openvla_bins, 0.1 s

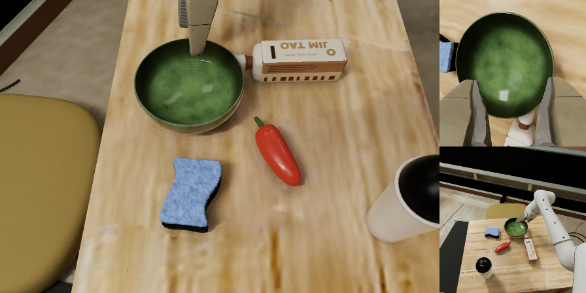R -48 -181 591, -19 74 64, -22 -67 70, 84. Camera 559, 0 -47 -88

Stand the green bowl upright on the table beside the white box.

132 117 134 126 139 137 207
